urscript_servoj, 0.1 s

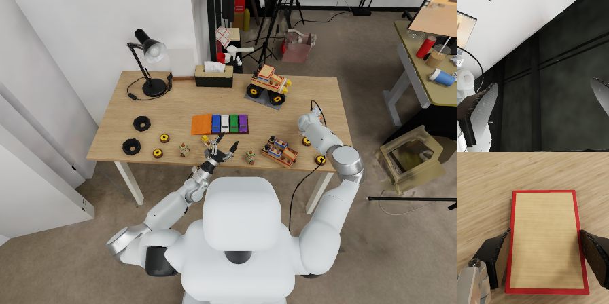R joints 26 58 -90 46 138 -10 36, 811 -435 13, 61 -35 -71, -50 -87 0, 63. L joints 46 -52 15 -100 -154 18 31, 530 25 226, 63 -59 50, 3 66 75, 84. Camera -171 20 1177, 55 2 -84, 2 -100 -1
servoj([0.4500, 1.0046, -1.5642, 0.8008, 2.4047, -0.1783, 0.6307]) # right
rq_move(95) # right
servoj([0.8009, -0.9011, 0.2640, -1.7501, -2.6838, 0.3186, 0.5466]) # left
rq_move(43) # left

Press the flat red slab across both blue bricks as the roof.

servoj([0.4504, 1.0017, -1.5655, 0.8002, 2.4060, -0.1800, 0.6313]) # right
rq_move(126) # right
rq_move(42) # left
